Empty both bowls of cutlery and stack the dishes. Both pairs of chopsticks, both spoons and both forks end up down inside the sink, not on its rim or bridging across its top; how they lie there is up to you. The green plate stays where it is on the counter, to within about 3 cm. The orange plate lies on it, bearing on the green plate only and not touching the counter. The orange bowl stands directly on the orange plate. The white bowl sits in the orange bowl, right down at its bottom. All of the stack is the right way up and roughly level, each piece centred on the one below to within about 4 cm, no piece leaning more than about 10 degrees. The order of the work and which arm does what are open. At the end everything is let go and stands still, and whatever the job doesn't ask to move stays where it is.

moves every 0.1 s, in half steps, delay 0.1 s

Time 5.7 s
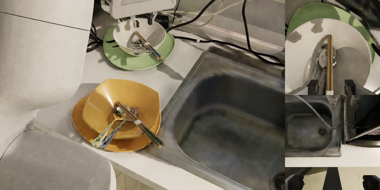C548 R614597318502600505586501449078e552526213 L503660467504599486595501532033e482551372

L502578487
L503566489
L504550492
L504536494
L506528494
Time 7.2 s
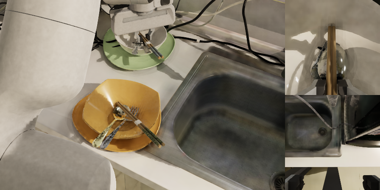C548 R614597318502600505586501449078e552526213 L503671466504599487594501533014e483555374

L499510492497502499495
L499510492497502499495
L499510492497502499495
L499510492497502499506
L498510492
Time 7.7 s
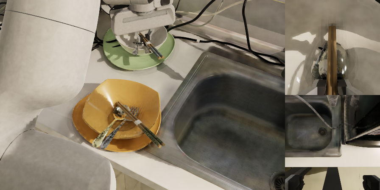C548 R614597318502600505586501449078e552526213 L503671466504599487594501533014e483555374

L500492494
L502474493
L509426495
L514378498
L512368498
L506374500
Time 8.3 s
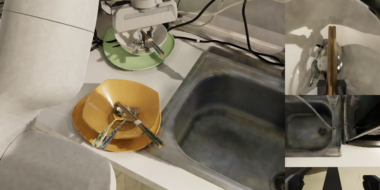C548 R614597318502600505586501449078e552526213 L506661466506599487595499532007e482552372

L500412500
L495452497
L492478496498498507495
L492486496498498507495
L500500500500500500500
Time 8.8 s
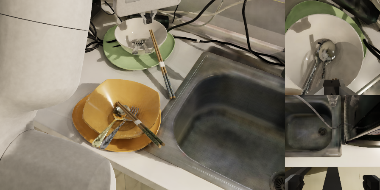C548 R614597318502600505586501449078e552526213 L506654466506599487595498532000e481548369

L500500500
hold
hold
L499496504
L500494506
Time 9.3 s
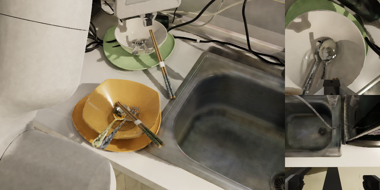C548 R614597318502600505586501449078e552526213 L507655466506599486595498532000e481548369

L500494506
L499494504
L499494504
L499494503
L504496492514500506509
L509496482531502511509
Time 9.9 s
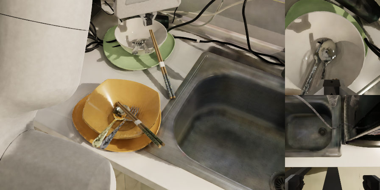C548 R614597318502600505586501449078e552526213 L507655467507599488595497532001e482547368

L512498467542502518516
L509498451540502521509
L506494446534500521506
L499490450528500516509
L493490458526500515509
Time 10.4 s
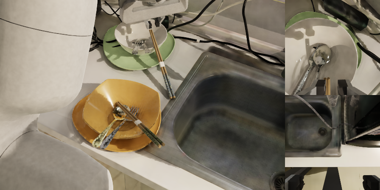C548 R614597318502600505586501449078e552526213 L511656463498599515595498530021e487542362

L493492464523500514506
L493494466523500514500
L497496470518500511500
L498496473516500510500
L496496476511500509500
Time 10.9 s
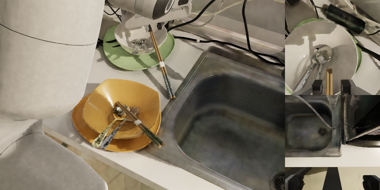C548 R614597318502600505586501449078e552526213 L511656460493596526595499530023e490539358

L494494481508500506500
L493494485504500505500
L494494487
L494494487
L494494487
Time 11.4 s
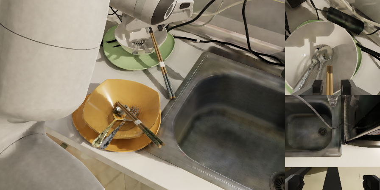C548 R614597318502600505586501449078e552526213 L511656460491595529595500530023e491539356

L496496489
L498496492
L499498496
hold
hold
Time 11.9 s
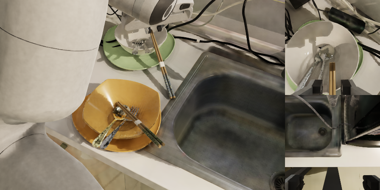C548 R614597318502600505586501449078e552526213 L510655458490595529595501530023e491538356

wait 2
L500526506
L500552513
L499558515
L500560519
L498554521
L500544525
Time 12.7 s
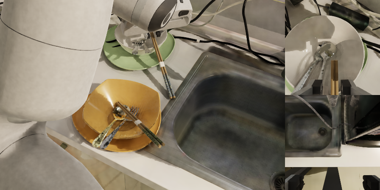C548 R614597318502600505586501449078e552526213 L509662457489595529596502529023e493540357

L502530527
L505522528
L508518525501498496495
L508516525499498496495
L507516523499498496493
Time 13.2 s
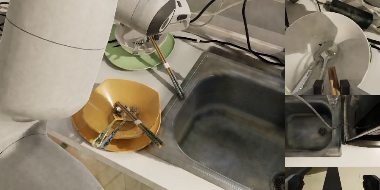C548 R614597318502600505586501449078e552526213 L509663458489595530596502529015e493542359

L507518521499498496494
L504516520499498498494
L502514514499498498496
L502508508499500498495
L503502501
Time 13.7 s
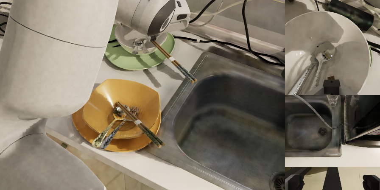C548 R614597318502600505586501449078e552526213 L509665461490595530595500531000e493544361

hold
L499494498
L499494496500502500506
L499494496
L499480496
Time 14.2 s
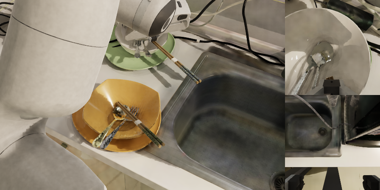C548 R614597318502600505586501449078e552526213 L510666461491595530595500530000e493544361

L498466494496500501500
L504446486482500495500
L508428479465500490500
L511424475460500488500
L510426478462500487500
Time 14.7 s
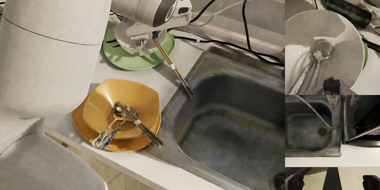C548 R614597318502600505586501449078e552526213 L512657459495599515595501530000e489541360

L503448484474500491500
L503474489486500496500
L501494491494500500500
L501502491
L499502492
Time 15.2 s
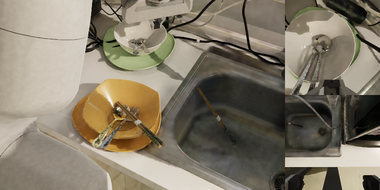C548 R614597318502600505586501449078e552526213 L512652458498600508595500530000e485538359

L498502492
L498502494
L499500496
hold
hold
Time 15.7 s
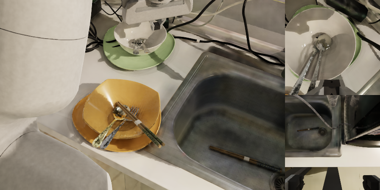C548 R614597318502600505586501449078e552526213 L512653457497600506595501530000e485538359

hold
hold
hold
hold
hold
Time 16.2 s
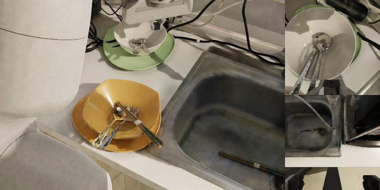C548 R614597318502600505586501449078e552526213 L512653457497600506595501530000e486538359

L515504474500490500514
L532508450499482498508
L548512428499476498507
L556510413499474498500
L557508408501474497512
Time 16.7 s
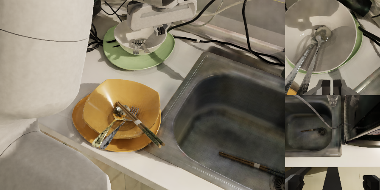C548 R614597318502600505586501449078e552526213 L519655449497600504592501540010e488537356

L553506410501474497507
L547506411501472497510
L543508413503472497507
L542510415503470497510
L542514415503470497507
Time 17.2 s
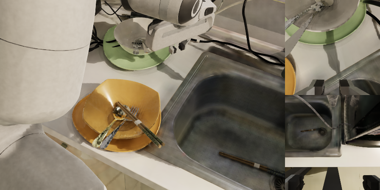C548 R614597318502600505586501449078e552526213 L529658435497600503585501553021e491535351

L542516415501472497505
L543516417501474497500
L543518419503476497500
L541520420503476497500
L541522420503476497500
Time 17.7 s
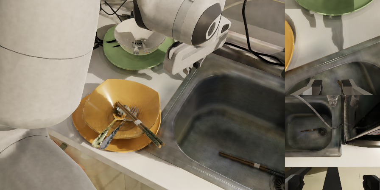C548 R614597318502600505586501449078e552526213 L539664419497600501574501567024e495533345

L541524420503476497500
L542526421503476497500
L543530423501474497500
L542538428501474497500
L543546432501474497500
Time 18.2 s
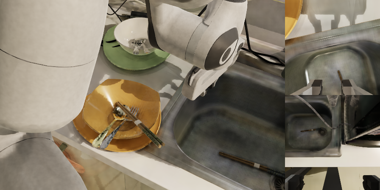C548 R614597318502600505586501449078e552526213 L548669404498600500564502577024e501534342

L544560440503474497500
L543572444503474497500
L542584453501476497500
L540592460502478499500
L536598474502480499500
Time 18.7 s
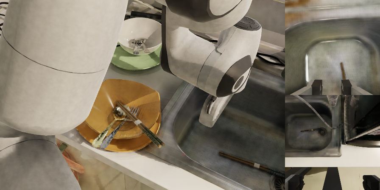C548 R614597318502600505586501449078e552526213 L554680393498600499552502586024e508540341

L537602486504482499500
L539606496503484497500
L540608502503484497500
L547608504501482497500
L555606508501482497500
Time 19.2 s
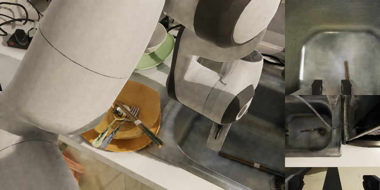C548 R614597318502600505586501449078e552526213 L558695390499600499544502590024e517550344

L568600510503486497500
L579594510503490497500
L589582509503494497500
L597574509
L601568507
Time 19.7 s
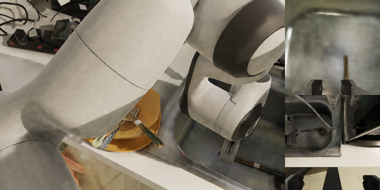C548 R614597318502600505586501449078e552526213 L571710390500600498539502592024e526565347

L601564507
L575550510
L567546512
L559542515
L557540515
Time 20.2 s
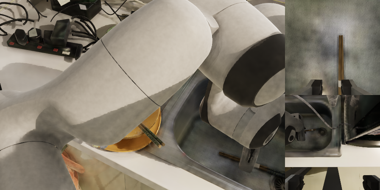C548 R614597318502600505586501449078e552526213 L583716389500600498539502592024e531574346

L548532512
L544532511
L537528509
L533526510
L531524511
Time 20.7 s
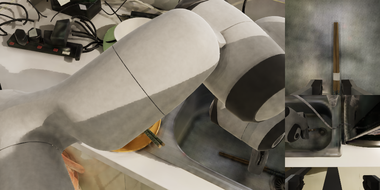C548 R614597318502600505586501449078e552526213 L589720389501600497539502592024e533580345

L528524510
L528522510
L528522508
L526522509
L520518508
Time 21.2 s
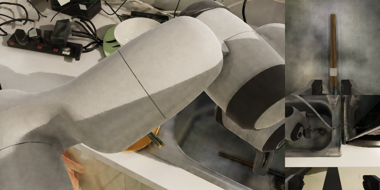C548 R614597318502600505586501449078e552526213 L593722390501600497539502592024e534583344

L513516508
L509514510
L507512508
L507510508
L508510506
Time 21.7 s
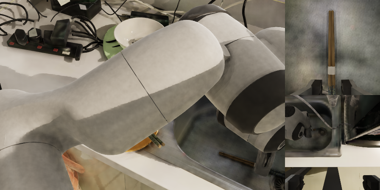C548 R614597318502600505586501449078e552526213 L594723390500600498539501592024e534585344

L507508502
L504506501
hold
hold
L496496501
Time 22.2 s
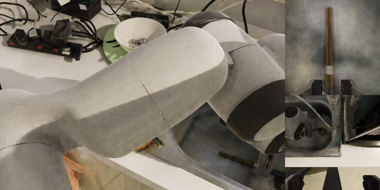C548 R614597318502600505586501449078e552526213 L595724391500600500538500592024e535588343

L498496501
L497496499
L497496499
L497496499
L497496499
L497496499
L497496499
L490522495500500500507
L482548491500498500507
L482556491500498500505
L487556494
L497550499
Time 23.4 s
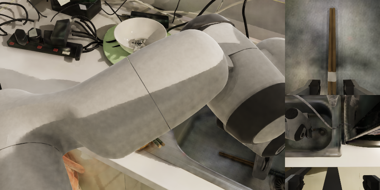C548 R614597318502600505586501449078e552526213 L591729390498600499537502593030e535590343

L509542501
L514530504
L514522504
L514516504
L511514503
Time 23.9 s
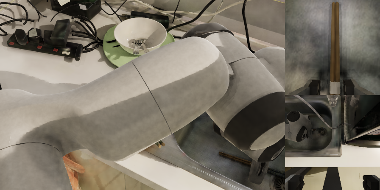C548 R614597318502600505586501449078e552526213 L591732389498600499538502593030e536593343

L509512503
L509514501
L507512502501500496495
L505510503501500497495
L503506503499500498494
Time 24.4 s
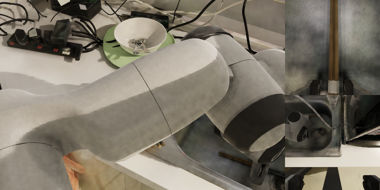C548 R614597318502600505586501449078e552526213 L592734390500600500538500593021e536595343

L501502502500500500494
L501498502500500500494
L500496500500500500495
L499496498500500500495
L499498498500500500495
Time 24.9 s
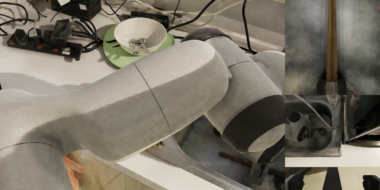C548 R614597318502600505586501449078e552526213 L593734390500600500537500593008e535596344

L499498498500500500507
L494502496499500503496
L494488496499500503495
L494474496
L494448496
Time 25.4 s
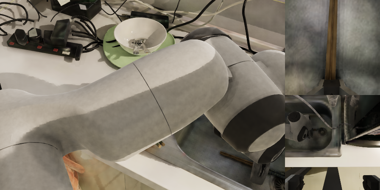C548 R614597318502600505586501449078e552526213 L593734390501600500537500593000e535594344

L494422496
L492426494499500503507
L487438494
L482458491
L480474490
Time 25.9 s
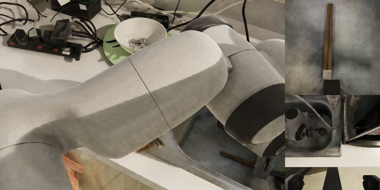C548 R614597318502600505586501449078e552526213 L595726391502600500537499593000e535589344

L480482490
L484484490
L487482494
L494484496
L497488497
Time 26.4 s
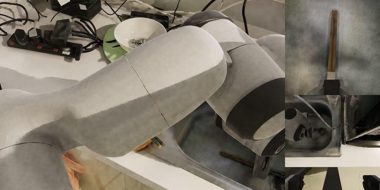C548 R614597318502600505586501449078e552526213 L593725390500600499536501593000e535587343

L498494501
hold
L501506502
L501506502
L503506501
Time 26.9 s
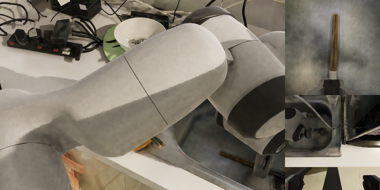C548 R614597318502600505586501449078e552526213 L592724389499600499537501593004e535586343

L503506503
L503506503
L503506503
L503506501
L503506501
L507524502502504499526
L513536500501508497526
L515536501501508497517
L516542503501506497505
L518540505
L518536505
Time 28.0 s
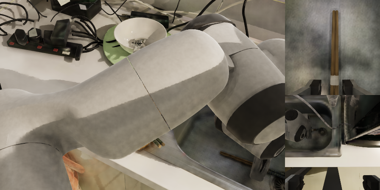C548 R614597318502600505586501449078e552526213 L592729389498600499541501591030e536590343

L516532505
L516528505
L514522506
L514522506
L514522504
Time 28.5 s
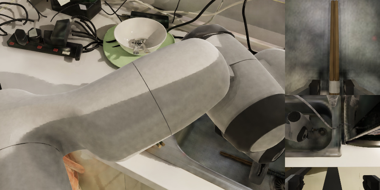C548 R614597318502600505586501449078e552526213 L592733389498600499541501591030e536594343

L512520505
L512516505
L512510505
L514506506
L514504506
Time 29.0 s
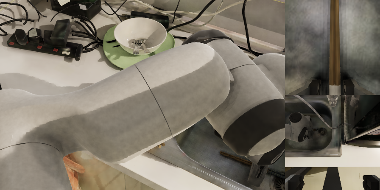C548 R614597318502600505586501449078e552526213 L592735389498600499541501591030e536596343

L512504505
L509504503
L505504503
L503504501
hold
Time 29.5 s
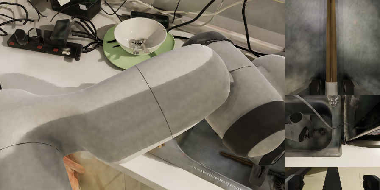C548 R614597318502600505586501449078e552526213 L594736389499600500542500591030e536597343

hold
hold
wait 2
L501500502500500500495
L501500502500500500495
L501502502500500500493
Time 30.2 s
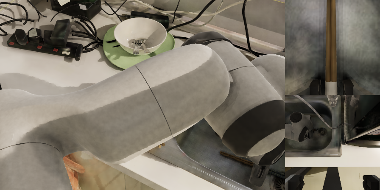C548 R614597318502600505586501449078e552526213 L594736390500600500541500591021e536597343

L497502499500500500493
L497500499500502500493
L497500499500502500495
L497500499500502500495
L497500499500502500495
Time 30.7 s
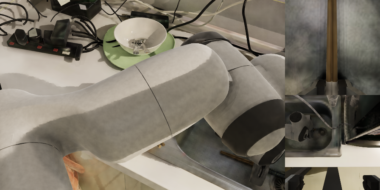C548 R614597318502600505586501449078e552526213 L594736390500600500541500591014e536597344

L497500499501502502506
hold
L497486499
L497472499
L497446499
L497422499
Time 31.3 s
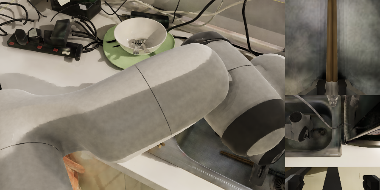C548 R614597318502600505586501449078e552526213 L595734390501600500541500591014e535596344

L494424496
L487438492
L479456488
L475472487498502507500
L477478486498502507500
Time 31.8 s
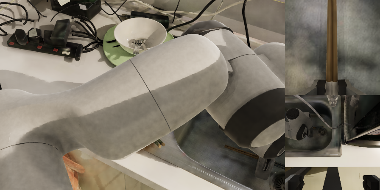C548 R614597318502600505586501449078e552526213 L596728391502600500541499591014e535591344

L479480488497502505500
L482480489
L486482490
L489490493
L494498496
